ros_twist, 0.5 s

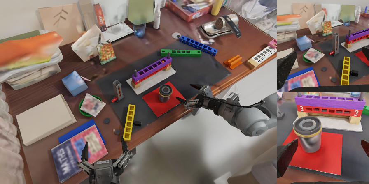R 532 -66 103, 87 26 -41, 29 -96 1, 100. L 425 333 272, 92 -26 -28, -27 -96 -1, 100. Camera 231 308 814, 47 -22 -86, -44 -90 -1

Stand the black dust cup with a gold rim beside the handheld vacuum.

right_twist: {linear: {x: -0.023, y: 0.045, z: -0.017}, angular: {x: 0.00, y: 0.03, z: 0.06}}
right_gripper: {position: 0.100}
left_twist: {linear: {x: 0.000, y: 0.000, z: 0.000}, angular: {x: 0.00, y: 0.00, z: 0.00}}
left_gripper: {position: 0.100}
